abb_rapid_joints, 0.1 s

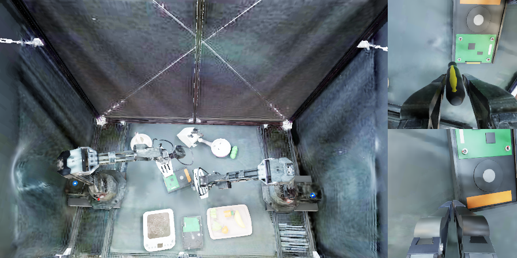R joints -2 21 18 -10 29 169, 31 7 24, 9 36 -93, 95 26 19, 0. L joints 18 -2 25 -1 63 -10, 94 152 134, 1 -6 -100, -90 -45 2, 20. Camera -234 23 1242, 45 -1 -89, 1 -100 2
T_ROB_R: MoveAbsJ [-2.0,21.0,18.0,-9.7,28.7,168.9], vmax, fine, tool0;
T_ROB_R: g_MoveTo 0.0;
T_ROB_L: MoveAbsJ [17.6,-2.3,24.9,-0.8,63.5,-10.2], vmax, fine, tool0;
T_ROB_L: g_MoveTo 20.4;

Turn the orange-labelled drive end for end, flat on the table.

T_ROB_R: MoveAbsJ [-5.0,20.8,19.5,-8.7,27.7,166.6], vmax, fine, tool0;
T_ROB_L: MoveAbsJ [14.5,-4.0,26.4,0.7,63.4,-24.3], vmax, fine, tool0;
T_ROB_L: g_MoveTo 0.1;
